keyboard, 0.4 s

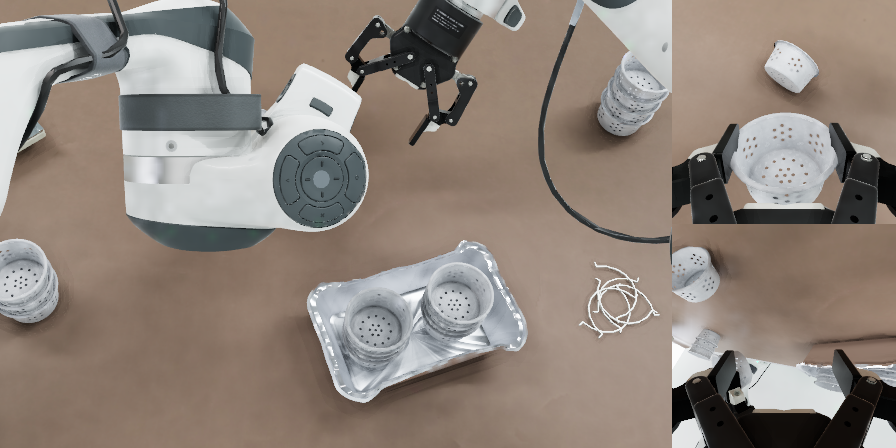R 101 752 548, -47 72 -51, 87 29 -39, 87. L -31 735 486, -15 80 58, 94 -6 32, 68. Camera 867, 6 88 48, 100 -7 0

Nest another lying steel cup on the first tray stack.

R> a53 f9 w24 i8 q1 L> d40 r10 s42 i10 e8 j10 x41
